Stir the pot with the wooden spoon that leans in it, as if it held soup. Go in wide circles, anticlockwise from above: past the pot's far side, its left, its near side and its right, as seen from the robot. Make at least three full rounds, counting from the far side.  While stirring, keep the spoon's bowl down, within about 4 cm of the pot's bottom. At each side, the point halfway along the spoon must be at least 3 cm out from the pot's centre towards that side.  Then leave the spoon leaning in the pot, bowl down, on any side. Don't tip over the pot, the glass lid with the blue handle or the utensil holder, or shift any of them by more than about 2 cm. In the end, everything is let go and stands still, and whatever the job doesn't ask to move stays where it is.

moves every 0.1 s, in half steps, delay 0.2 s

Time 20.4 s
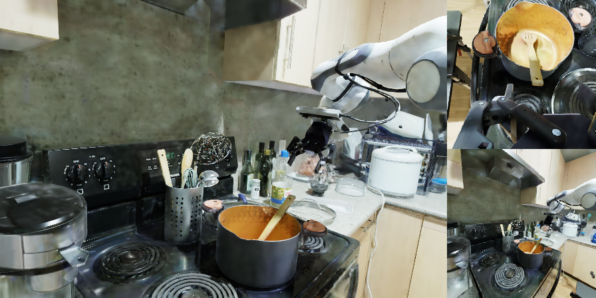C509 R565543453455577455426496567087e610476367

R505506509497502492500
R506504508497502492500
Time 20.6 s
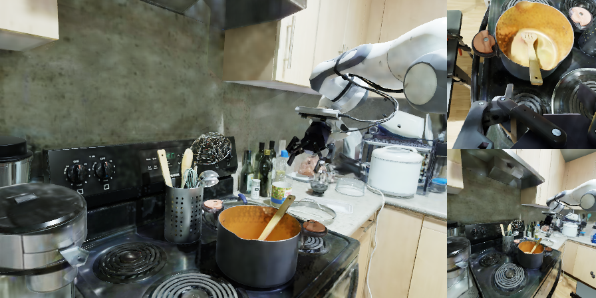C509 R565543453456577455426497567087e609477368

R506502508499502493500
R505502506
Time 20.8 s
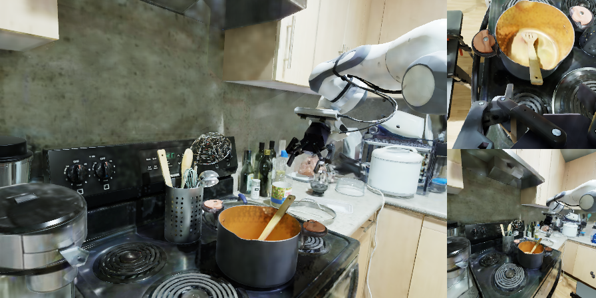C509 R565544453456577454426498567087e609477368

R504502502
hold
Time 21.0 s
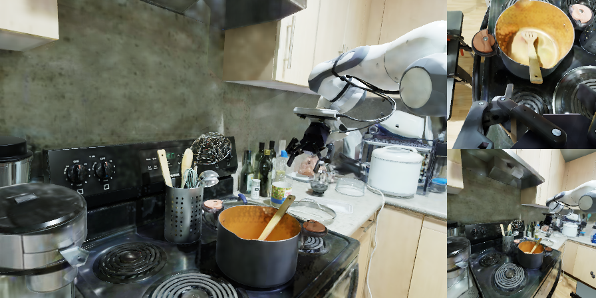C509 R565544454457578454427499568087e609478369

hold
hold
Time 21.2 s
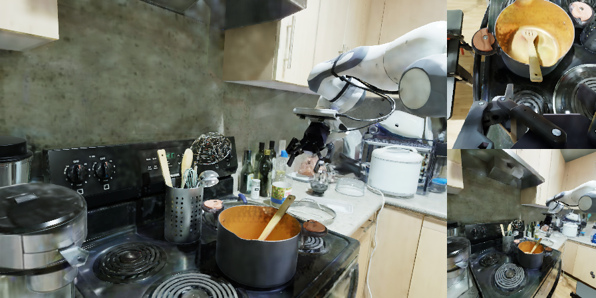C509 R565544454458578454427500568087e609478369

hold
hold
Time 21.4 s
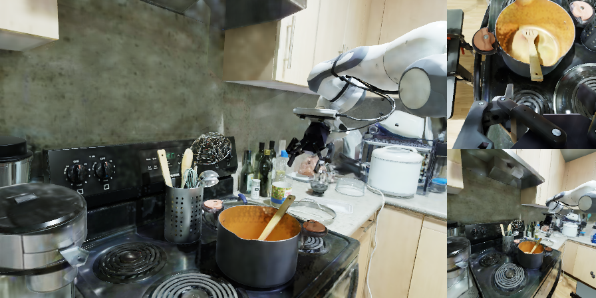C509 R565544454458579454427500568087e609478369

hold
hold
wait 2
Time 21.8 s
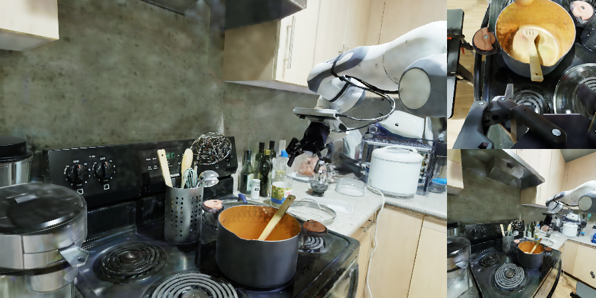C509 R565544454458579454427500568087e608478369

hold
hold
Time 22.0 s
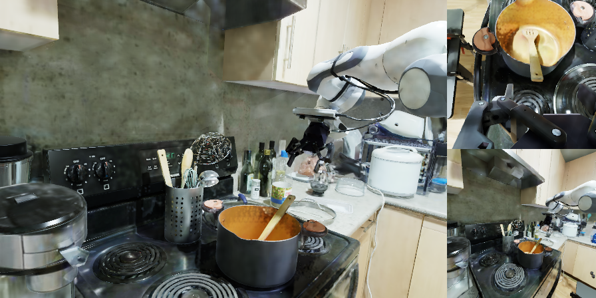C509 R565544454458579454427500568087e608478369

hold
hold
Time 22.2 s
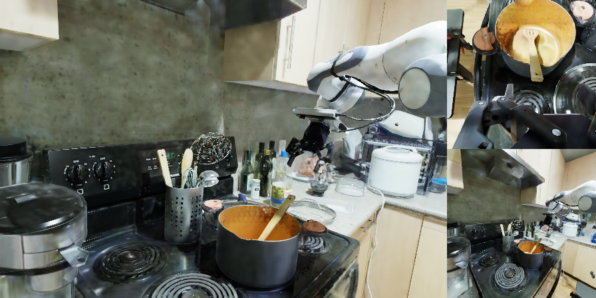C509 R565544454458579454427500568087e608478369

hold
hold
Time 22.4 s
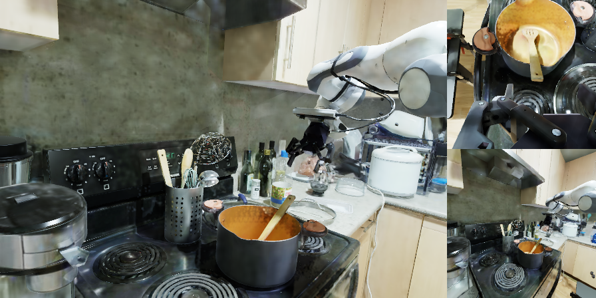C509 R565544454458579454427500568087e608478369

done
